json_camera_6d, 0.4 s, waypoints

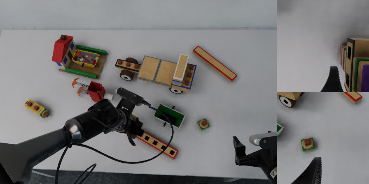R 311 126 672, -5 -43 90, 99 -15 -1, 89. L -34 103 795, 19 21 96, 86 44 -27, 57. Camera 849, -6 -41 -91
{"right": {"position": [0.311, 0.126, 0.672], "rotation": [-0.139, -0.892, -0.431, 0.989, -0.148, -0.011], "gripper": 0.089}, "left": {"position": [-0.034, 0.103, 0.795], "rotation": [0.477, -0.873, 0.100, 0.859, 0.439, -0.265], "gripper": 0.057}}

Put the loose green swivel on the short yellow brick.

{"right": {"position": [0.311, 0.125, 0.670], "rotation": [-0.134, -0.891, -0.434, 0.989, -0.145, -0.006], "gripper": 0.089}, "left": {"position": [-0.048, 0.084, 0.741], "rotation": [0.483, -0.868, 0.110, 0.856, 0.443, -0.267], "gripper": 0.058}}
